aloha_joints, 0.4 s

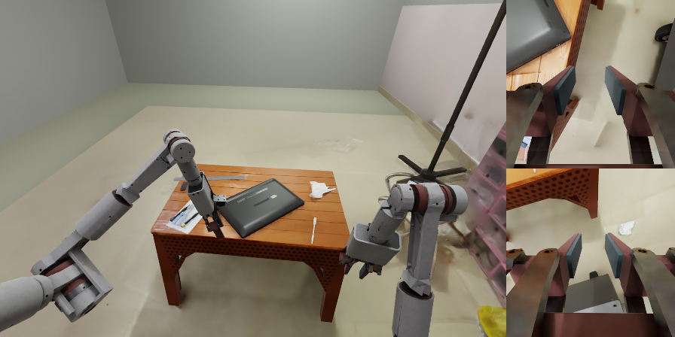R joints 133 -97 -93 -113 -15 142 13, 480 -261 97, 23 -7 -97, -32 -95 -1, 29. L joints -137 -90 135 -92 -44 110 20, 610 101 102, 4 -25 -97, -99 -17 0, 36. Torso joints 129. Base. Camera 109 -1 655, 83 0 -55, 1 -100 1
[-2.390, -1.579, 2.353, -1.604, -0.761, 1.912, 0.357, 0.46, 2.323, -1.699, -1.624, -1.964, -0.256, 2.484, 0.230, 0.37, 0.129, 0.000, 0.000, 0.000]

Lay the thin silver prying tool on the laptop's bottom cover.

[-2.390, -1.579, 2.352, -1.604, -0.761, 1.912, 0.357, 0.46, 2.324, -1.699, -1.624, -1.964, -0.256, 2.484, 0.230, 0.37, 0.129, 0.020, 0.002, 0.004]
